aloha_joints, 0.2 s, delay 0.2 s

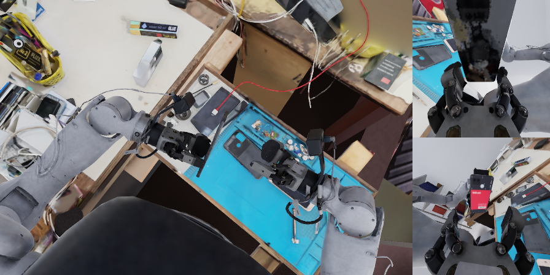R joints -71 -65 75 -89 9 -35 71, 384 -47 230, 7 100 -5, 66 -8 -74, 101. L joints 83 -66 -76 -90 -7 -41 -68, 329 67 185, 8 -99 -9, -57 -12 81, 72. Camera 192 -13 1028, 21 11 -97, 47 -88 0
[1.447, -1.149, -1.332, -1.571, -0.129, -0.712, -1.181, 0.60, -1.237, -1.132, 1.315, -1.553, 0.156, -0.613, 1.232, 0.84]

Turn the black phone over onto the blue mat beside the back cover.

[1.381, -1.188, -1.274, -1.495, -0.141, -0.806, -1.187, 0.26, -1.179, -1.107, 1.220, -1.493, 0.218, -0.640, 1.203, 0.83]
